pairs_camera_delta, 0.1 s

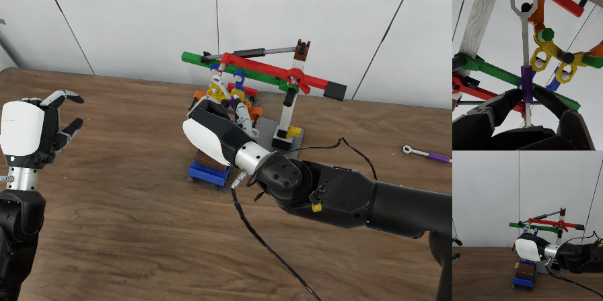R 11 -93 672, 29 -83 48, -85 1 53, 11, tips -7 140 175, -4 171 170, -12 129 110, -34 125 105, -51 127 109. L -295 -79 707, 54 -28 80, 16 -89 -42, 30, tips 53 130 170, 49 182 163, 41 132 105, 62 128 97, 78 128 96. Camera 759, -1 -47 -88

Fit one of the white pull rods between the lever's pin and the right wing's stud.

R: position x=-1 y=-1 z=-1 rotation rx=+0.4 ry=-0.4 rz=-0.4 grip=-11 thumb thumb_x=+0 thumb_y=+0 thumb_z=+0 index index_x=+0 index_y=+0 index_z=+0 | L: position x=+0 y=+0 z=+0 grip=+5 thumb thumb_x=+0 thumb_y=+1 thumb_z=+0 index index_x=+0 index_y=+0 index_z=+0
